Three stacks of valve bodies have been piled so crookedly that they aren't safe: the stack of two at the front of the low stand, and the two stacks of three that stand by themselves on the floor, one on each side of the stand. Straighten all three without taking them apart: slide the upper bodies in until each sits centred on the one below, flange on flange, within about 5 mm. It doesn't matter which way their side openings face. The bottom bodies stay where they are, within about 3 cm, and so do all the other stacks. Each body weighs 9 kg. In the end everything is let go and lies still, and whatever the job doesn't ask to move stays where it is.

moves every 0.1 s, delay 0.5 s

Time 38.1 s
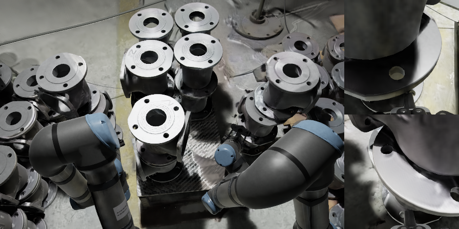C559 R568792388537574557584499447000 L415792389474566571594500534000

R498498499 L503499497501500500500
R495496497501501500500 L504496494502500501500
R491486495502503499500 L508485492
R488476494502504499500 L512475491502499501500
R488460499503508498500 L514459497501497500500
R489447505504511497500 L516445503501497500500
R490436511504513497500 L517436509500496500500
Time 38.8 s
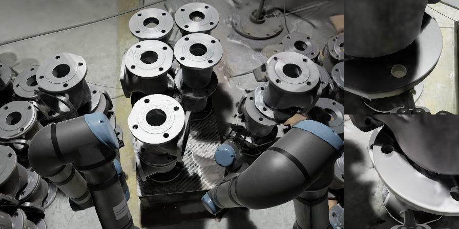C559 R568792388537574557584499446000 L415793388474566571594500534000

R491430515505515496500 L517429512500496500500
R493426515504514496500 L516426513500496500500
R494424514504513496500 L514423513501496500500
R498425510503509497500 L509424510
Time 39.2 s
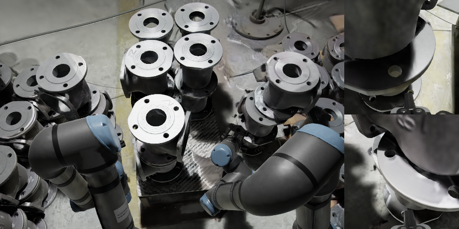C559 R566786387539572557583500444000 L418788387474565571594500535000

R500426507502506498500 L505425507
R502438504501503499500 L502436505
R502449502 L500447503
R502466501 L499463502
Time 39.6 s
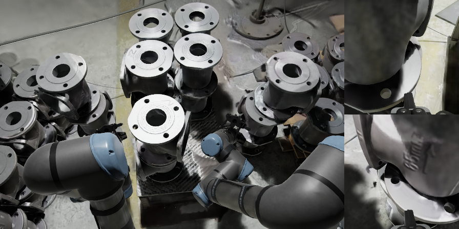C559 R563769391549569554574500433000 L422770390471565570593500538000

R502479500 L499476501
R501489500 L499486501
R501495500 L500492501
R501498500 L500495501
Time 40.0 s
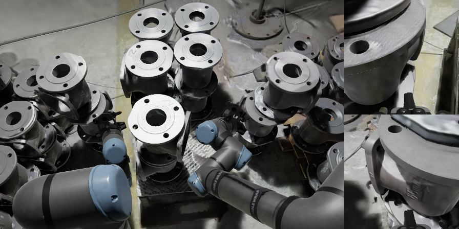C559 R563754392552567553571500430000 L423755391470565570592500539000

L500497501
hold
hold
hold
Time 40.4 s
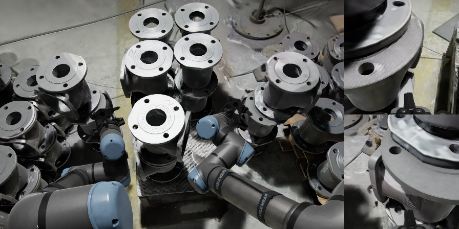C559 R563747392552567553571500430000 L423749392470565570592500539000

hold
hold
R502500500 L498501501
R505500501 L496501502
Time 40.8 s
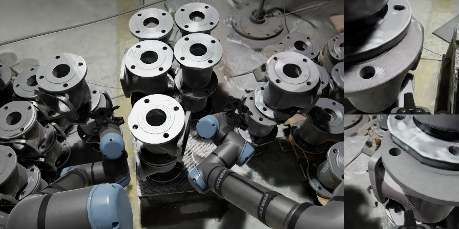C559 R563747392552567553571500430000 L423748392470565570592500540000

R506500501 L494501503
R508500501 L493501503
R508500501 L493501504
R508500501 L493500503
R507500501 L493500503
R506500501 L494500503
R506500501 L495500503
R505501500 L495501503
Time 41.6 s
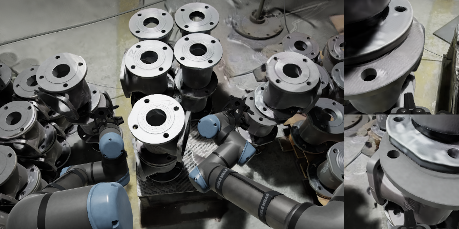C559 R564747393552567553571500430000 L422748392470564570592500540000

R505501500 L496501502
R504500500 L496500502
R503499501 L497499502
R503498501 L497498502
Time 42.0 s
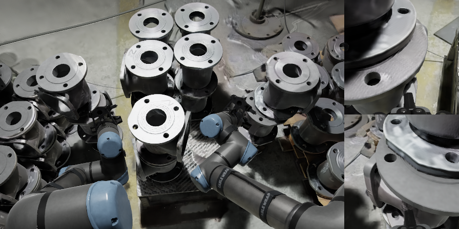C559 R566746393552567553571500430000 L420747393470564570592500540000

R504497502 L498498502
R504496502 L498498501
R504495502 L498497501
R504495502 L497496501
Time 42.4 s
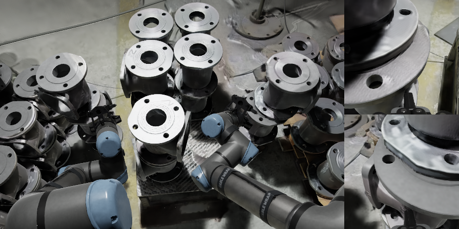C559 R567747393552567553571500430000 L419747394470564570592500540000

R504495502 L497495502
R504495502 L497495502
R503495502 L497494502
R503496502 L497494502
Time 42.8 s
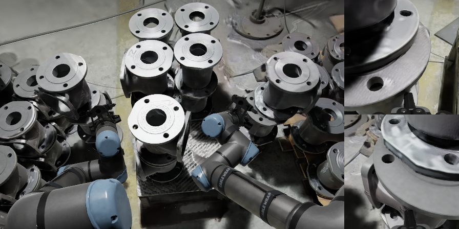C559 R567747393552568552571499430000 L419747394470565570592500540000

R503496502 L497494502
R503496502 L497494502
R503496502 L497494502
R503496502 L497494502
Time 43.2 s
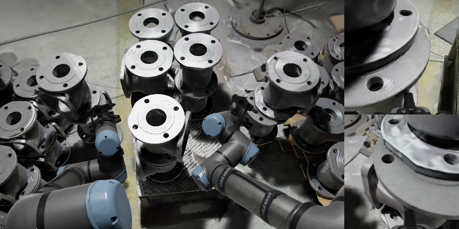C559 R567747393552568552571499430000 L419747394470565570592500539000

R503496502 L497494502
R503496502 L497494502
R503496502 L497494502
R503496502 L497494502
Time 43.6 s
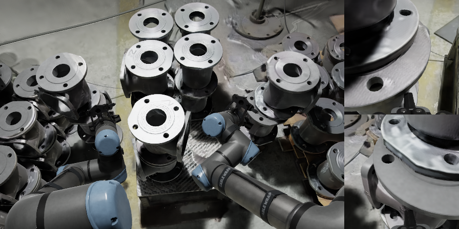C559 R567747393552568552571499430000 L419747394470566570592500539000

R503496502 L497494502
R503496502 L497494502
R503496502 L497494502
R502496502 L497494502
R502496502 L497494502
R503495502 L497494502
R503495502 L497493503
R503495502 L497493503
R503495503 L497493503
R503494503 L497493503
R502494503 L497493503
R502495502 L497493503
R502495502 L497493503
R502495502 L497493503
R502495502 L497493503
R502495502 L497493503
R502495502 L497493502
R502495502 L497493502
R502495502 L497493502
R502495502 L497493502
R502495502 L497493502
R502495502 L497493502
R502495502 L497493502
R501495503 L497493503
R501495504 L497492503
R501495505 L496492503
R501496506 L496492503
R501496506 L496492503
R500500500500500500500 L500500500500500500500
R500500500
R500499500 L503504498
R501499495 L505507495
R503499490 L507510493
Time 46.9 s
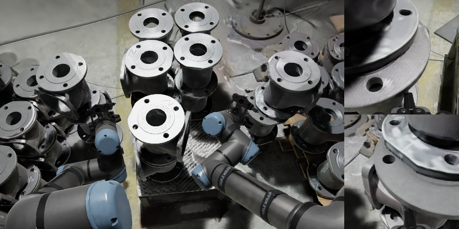C559 R567746394552568552571499430000 L419747394471566569592500539000

R505498486 L507511493
R506498483 L505509495
R507499481 L503506497
R508499480 L501503498
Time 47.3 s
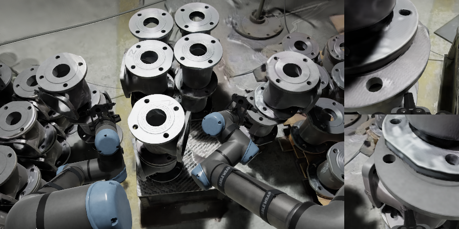C559 R567747394552568552571499430000 L419747394471566570592500539000

R508499480 L500502499
R507499480
R505500485
R503500489
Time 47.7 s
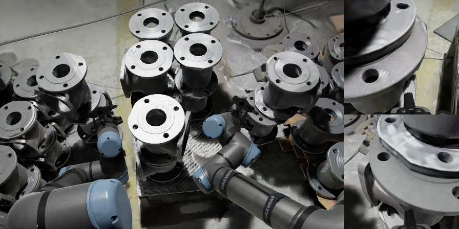C559 R568746391552568552571499430000 L421749393471566570592500539000

R502501494
R501501497
R500501498
hold
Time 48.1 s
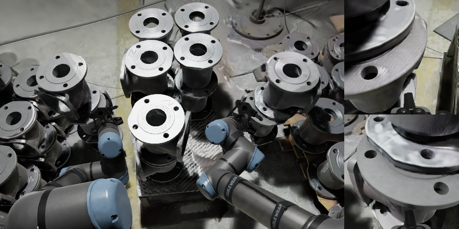C559 R570746386552568552571499430000 L421750393471566569592500539000

hold
hold
hold
hold
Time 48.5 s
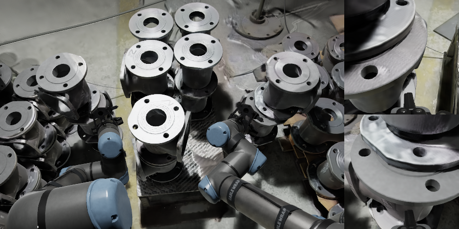C559 R570746384552568552571499430000 L421750392471566569592500539000

hold
R497500505 L497496501501500501500
R493501509501500500500 L493493501502500501500
R491501514 L492493502
R490501517 L492493502
R490502518 L493495502
R491502518 L495497502
R493501515 L496498502
R495501515 L497498502
R497501514 L498498501
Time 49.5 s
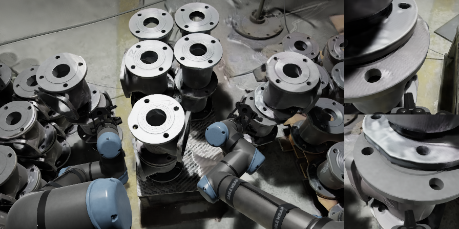C559 R569746386552568552571499430000 L420749393470565570592500539000

R499501513 L499498501
R500501513 L499498501
R501501512 L499498501
R500501510
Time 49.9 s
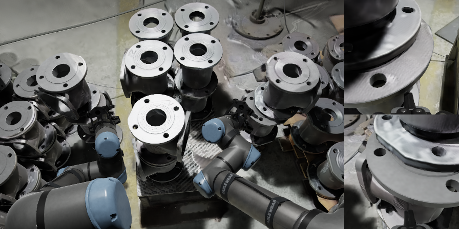C559 R567747389552567552571499430000 L418748393470565570592500539000

R502501508 L499498501
R503500506 L499497501
R504500505 L499497501
R504499504 L498496501
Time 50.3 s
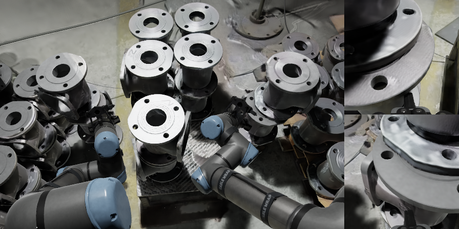C559 R566747393552567553571499430000 L418748393470565570592500539000

R503499504 L498495502
R503498503 L497495502
R503497503 L497494502
R503496503 L497493503
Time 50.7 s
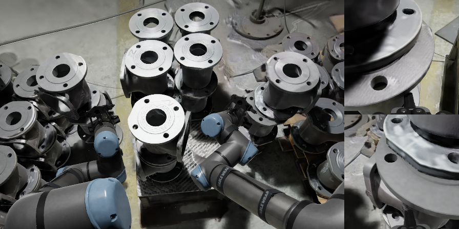C559 R567747394552567553571499430000 L418748393470565570592500539000

R503496503 L497493503
R503495503 L496493503
R504495503 L496492503
R504495503 L496492503
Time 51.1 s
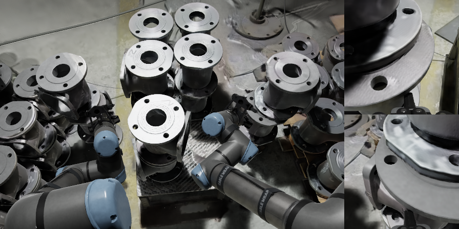C559 R567748395552568552571499430000 L418748393471565570592500539000

R504494503 L496492503
R505494503 L496492503
R505494503 L496492504
R505493503 L496492504
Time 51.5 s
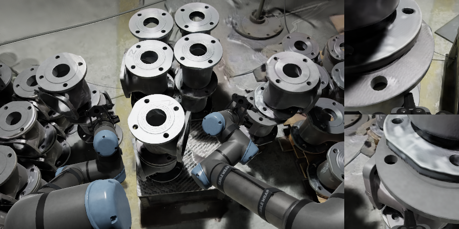C559 R567748395552568552572499430000 L418748394471566569592500539000

R505493503 L496491504
R505493503 L496491504
R505493503 L496492503
R505493503 L496492503
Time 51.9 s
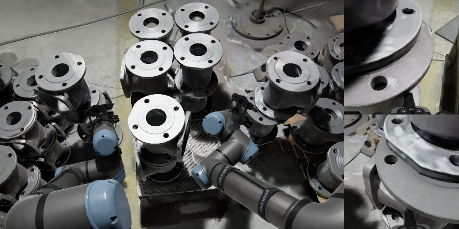C559 R568747395552568552572499430000 L418747394471566569592500539000

R505493503 L496491503
R505494503 L496491504
R504494503 L496491504
R504494503 L496491504
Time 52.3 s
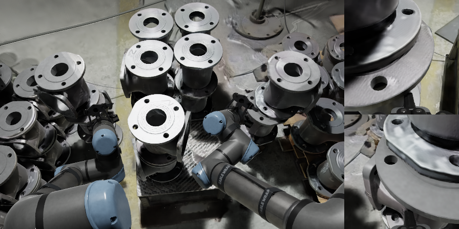C559 R568747395552568552572499430000 L417747394471566569592500539000

R504494503 L496492503
R503494503 L497492503
R503495503 L497493502
R503495502 L497493502
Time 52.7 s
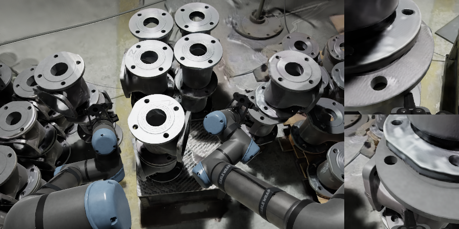C559 R568747395552568552572499430000 L417747394471566569592500539000

R503495502 L497493502
R503495502 L497493502
R503495502 L497493502
R503495502 L498493502
R503495502 L498494502
R503495502 L498494502
R503495502 L498494502
R503495502 L498494502
R502495502 L498494502
R502495503 L498494502
R502495503 L498494503
R502495503 L498494503
R502495503 L499494503
R502495504 L499493503
R502495504 L499494503
R501495504 L499494503
R501495504 L500494503
R501495505 L500494504
R501495505 L500495504
R501496505 L500495504
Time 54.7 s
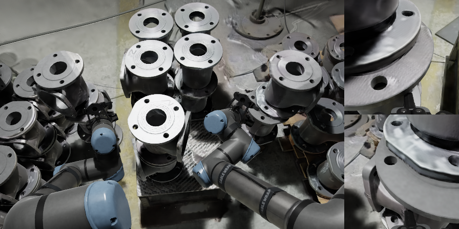C559 R569746396552568552572499430000 L417746395471566569592500539000

R501496505 L500495504
R501496505 L500495504
R501496505 L500495504
R502496505 L500495504
R502496505 L500495504
R502495505 L500496504
R501496505 L500496504
R501496506 L500496504
R501496506 L500496504
R501496506 L500495504
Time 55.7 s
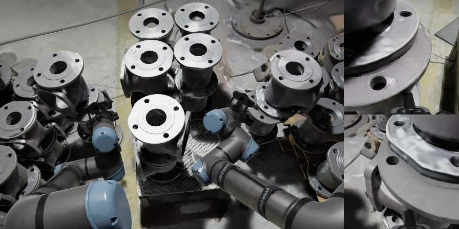C559 R568746397552568552572499430000 L417746396471566570592500539000

R501495505 L499495504
R502495505 L499495504
R502495505 L500495504
R502496505 L500495505
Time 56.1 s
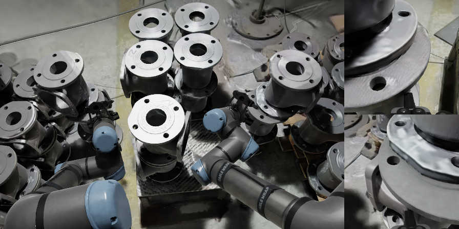C559 R568746397552568552572499430000 L418746396471566570592500539000

R501496506 L500496505
R501496506 L500496505
R501496506 L500496504
R502496505 L499496504
R502496505 L499496504
R502496505 L499496504
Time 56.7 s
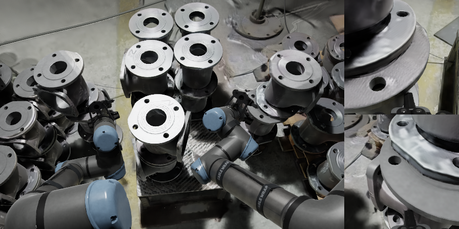C559 R568746398552568552572499430000 L418746397471566570592500539000

R502496505 L499495504
R502496505 L499496504
R502496505 L500496504
R502496506 L500496504
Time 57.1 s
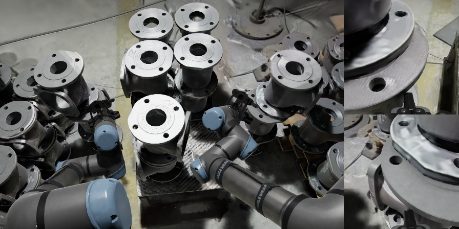C559 R568746399552568552572499430000 L419746397471566570592500539000

R502496506 L500496504
R502496506 L499496504
R502496505 L499495504
R502496505 L499495504
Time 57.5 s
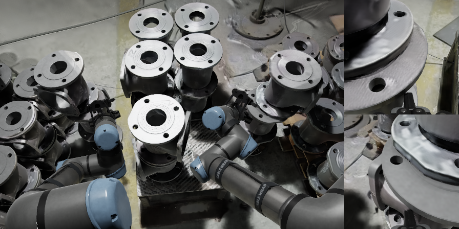C559 R568746399552568552572499430000 L419746398471565570592500539000

R502496504 L499495504
R502496504 L499496503
R502496504 L499496503
R502496503 L498496503
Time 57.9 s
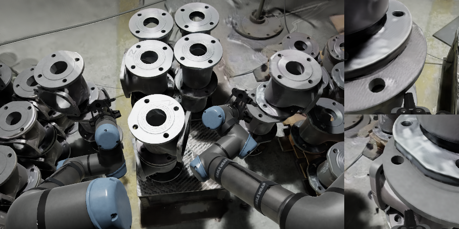C559 R568746400552568552572499430000 L419746398471566570592500539000

R502496503 L498495502
R502496503 L498495502
R502496503 L497495502
R502496503 L498495502
R502496503 L498495502
R502496503 L498495502
R502496503 L498495502
R502496503 L497495502
R502496503 L497495502
R502496503 L497495502
R502496503 L498495502
R502496503 L498495503
R502496504 L498495503
R502495505 L498495504
R502495505502499500500 L499496504
R502495506 L499496504
R502495506 L500496505
R502496506 L500496505
R500500500500500500500 L500500500500500500500
R500500500 L500500500
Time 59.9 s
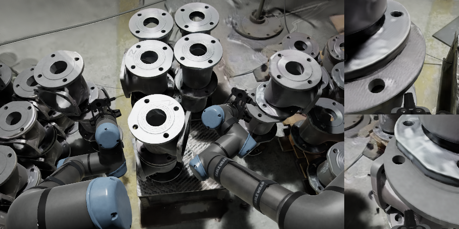C559 R567746400552568552572499430000 L419746399471566570592500539000

R500499500 L498500495
R501499495 L498500494
R502498490 L498499494
R504497486 L498497496
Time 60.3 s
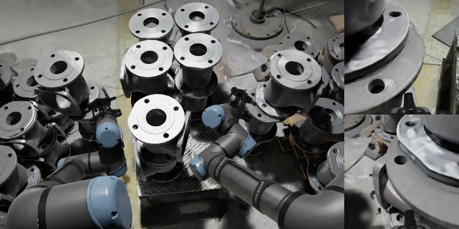C559 R567746401551568553572500431000 L420746400471566570592500539000

R504496488 L498496497
R503496492 L497496494
R503496490 L494496490
R503496486 L495495490
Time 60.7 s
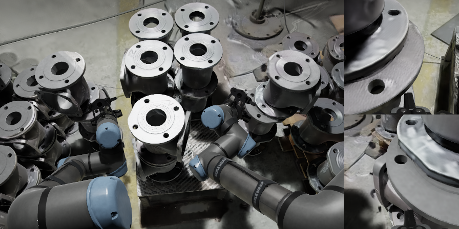C559 R566747400551568552572499431000 L421747399472566569593500538000

R503496488 L493494488
R503497491 L494495491
R503497490 L493495487
R503497488 L491495486
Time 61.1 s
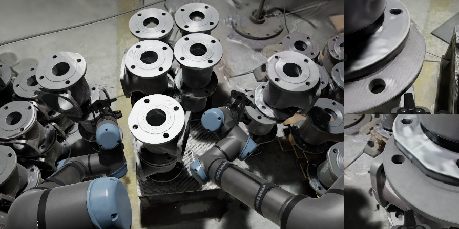C559 R566747398551568552572499431000 L421747398472567569593500538000

R503498490 L492496488
R503498492 L494497492
R502498496 L495497495
R502498498 L495497495
